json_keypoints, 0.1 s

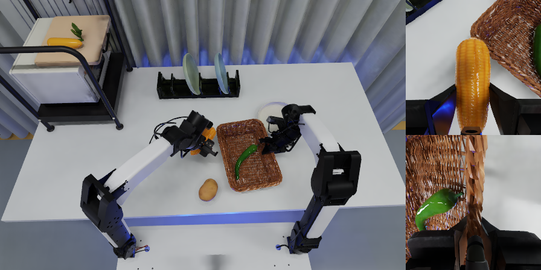R 322 -217 88, -9 45 -89, 13 -88 -46, 9. L 337 28 159, 44 -27 -86, -61 -79 -6, 41. Camera -102 19 947, 51 1 -86, -2 -100 -2
{"right": {"points": [332.3, -270.9, 194.5, 320.2, -203.8, 94.7, 323.9, -229.4, 81.3]}, "left": {"points": [284.3, 60.5, 262.3, 318.0, 3.7, 157.5, 355.4, 52.3, 161.2]}}

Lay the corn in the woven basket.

{"right": {"points": [332.3, -270.9, 194.7, 320.8, -207.8, 92.8, 323.3, -225.4, 83.6]}, "left": {"points": [291.6, 42.9, 268.0, 335.2, 1.5, 163.6, 348.0, 16.8, 164.8]}}
